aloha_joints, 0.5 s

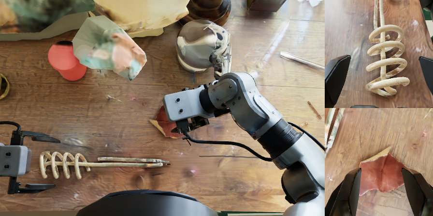R joints -56 -41 47 8 8 14 72, 247 -36 44, -19 58 -79, 96 29 -2, 46. L joints 5 78 -16 12 -37 -36 -73, 141 202 53, -1 -81 -59, -100 2 0, 82. Camera 129 18 689, 21 -5 -98, 4 -100 6
[0.086, 1.359, -0.287, 0.208, -0.645, -0.621, -1.275, 1.00, -0.976, -0.710, 0.814, 0.134, 0.133, 0.246, 1.265, 0.56]

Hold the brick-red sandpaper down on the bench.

[0.037, 1.283, -0.346, 0.196, -0.545, -0.582, -1.215, 1.00, -0.967, -0.665, 0.842, 0.241, 0.103, 0.164, 1.252, 0.54]
